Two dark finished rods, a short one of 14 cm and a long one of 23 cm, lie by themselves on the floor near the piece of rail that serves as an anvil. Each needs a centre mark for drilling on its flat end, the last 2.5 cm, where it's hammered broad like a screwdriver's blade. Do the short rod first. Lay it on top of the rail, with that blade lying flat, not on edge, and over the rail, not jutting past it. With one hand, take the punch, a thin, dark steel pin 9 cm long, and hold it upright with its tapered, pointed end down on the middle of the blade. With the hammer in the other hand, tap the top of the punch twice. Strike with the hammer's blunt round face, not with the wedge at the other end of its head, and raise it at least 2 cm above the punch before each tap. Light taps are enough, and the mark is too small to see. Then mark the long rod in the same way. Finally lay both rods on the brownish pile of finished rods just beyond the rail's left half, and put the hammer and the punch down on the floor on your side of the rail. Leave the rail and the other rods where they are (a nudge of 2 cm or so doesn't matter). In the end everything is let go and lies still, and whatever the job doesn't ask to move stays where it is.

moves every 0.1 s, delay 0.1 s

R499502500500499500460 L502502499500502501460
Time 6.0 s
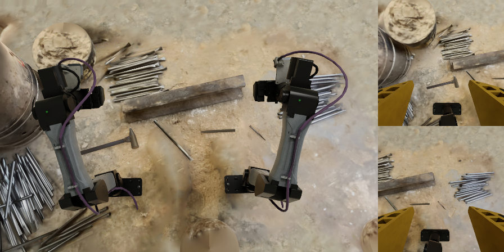C576 R570736342496589546600502505093 L416735336500586551600499502093

R498504499500497499460 L504504499500504501460
R496509498500494499461 L510509497500509503461
R494513497500490498481 L515511496501515505480
R491515496502486497490 L522513495503521507490
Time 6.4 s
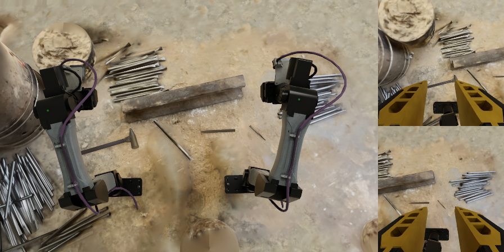C576 R570740341495591542600502508036 L417740336502588547600499497035

R489514496504483497500 L524512494504524508500
R486514496505481497500 L526512494505526509500
R485514498505480497500 L526513496505528509500
R484515499505479497500 L526514497505528509500
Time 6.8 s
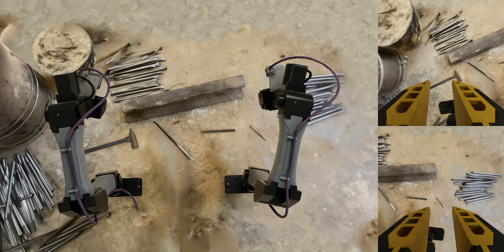C576 R568747338493592540597498523035 L425747333507589545596506472034

R485515499505479497500 L526514497505528508500
R485515499505479498500 L527514497506528508500
R485515499505479498500 L527514496506528508500
R484515499504479498500 L527514496506528508500
